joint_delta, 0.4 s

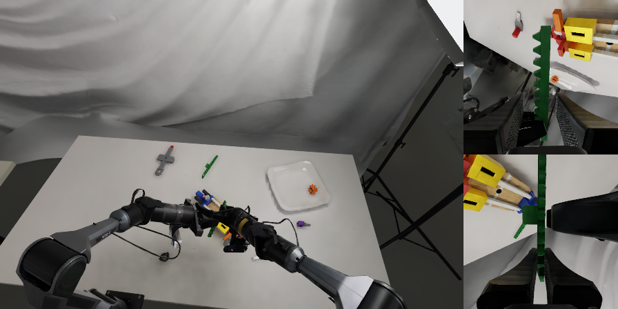R joints 49 85 -49 -72 8 -63, 295 0 193, 62 53 -57, -21 82 53, 7. L joints -18 91 -43 -84 47 -87, 271 35 169, 19 -85 -50, 81 42 -40, 36. Camera -70 -37 919, 64 3 -77, 9 -100 3

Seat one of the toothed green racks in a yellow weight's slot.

R500500500500500500493 L479517499475476521499
